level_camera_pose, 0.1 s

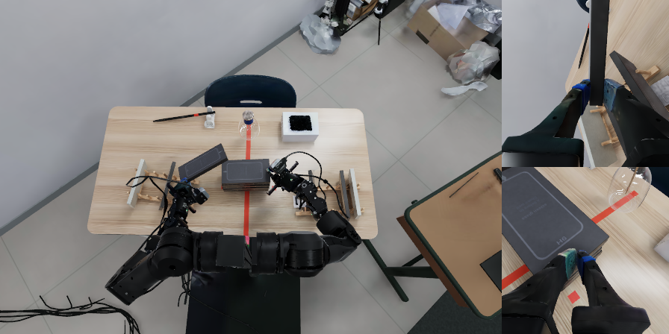R 58 1075 364, -61 55 57, 68 -1 73, 0. L -245 1008 298, -1 43 90, 38 83 -40, 13. Camera 1210, -1 94 33, 100 1 0
R515769341439555557568499573000 L439752325499543590538583460013

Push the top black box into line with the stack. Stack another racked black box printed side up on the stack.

R514769340439556556568499574000 L446753327507533594528590467000
